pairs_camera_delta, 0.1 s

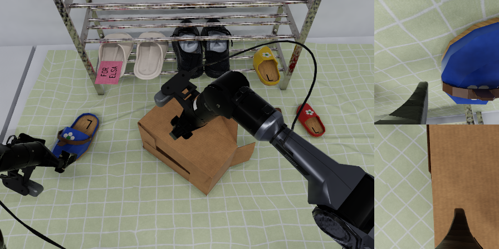R -5 -5 687, -31 25 92, 67 -63 40, 50. L -355 72 773, 21 -1 98, -92 -35 20, 99. Camera 777, 0 -54 -84

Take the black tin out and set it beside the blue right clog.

R: rotation rx=-0.1 ry=+0.0 rz=+0.0 grip=-1 | L: position x=-4 y=-6 z=+10 rotation rx=+1.2 ry=+1.1 rz=-3.0 grip=+1
